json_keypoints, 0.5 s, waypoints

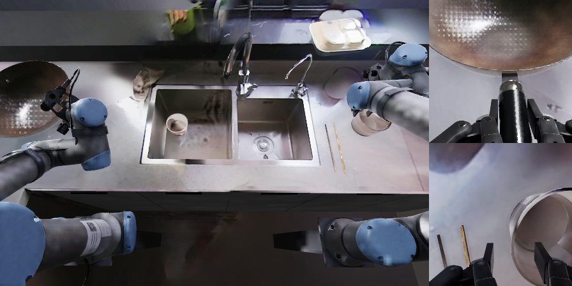R 475 -583 303, -2 -14 -99, -9 -99 14, 45. L 406 537 392, 33 68 -65, 90 -43 0, 33. Camera 1 3 1085, 40 1 -92, 0 -100 -1
{"right": {"points": [477.4, -566.6, 421.3, 478.1, -551.4, 298.0, 472.1, -615.1, 307.1]}, "left": {"points": [366.7, 454.8, 470.0, 429.8, 525.5, 391.8, 382.2, 548.2, 391.7]}}

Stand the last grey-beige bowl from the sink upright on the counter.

{"right": {"points": [494.7, -383.5, 454.9, 510.1, -363.7, 333.2, 496.1, -426.8, 338.4]}, "left": {"points": [366.6, 454.8, 470.0, 415.1, 532.5, 391.7, 396.8, 541.2, 391.7]}}
